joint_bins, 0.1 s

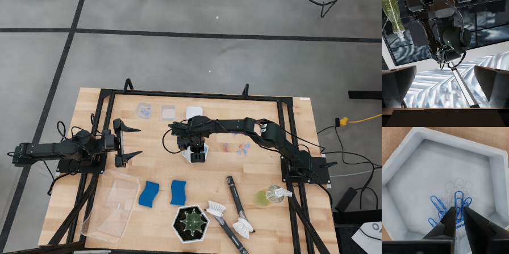R joints -10 137 109 -64 1 -15, 82 -13 30, 0 -1 -100, 100 8 0, 7. L joints 7 0 1 1 -3 10, 37 219 202, 17 -99 3, 97 17 17, 80. Camera -253 18 1052, 39 0 -92, 5 -100 2

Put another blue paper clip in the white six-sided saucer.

128 127 128 127 128 128 0 128 128 128 128 128 128 250
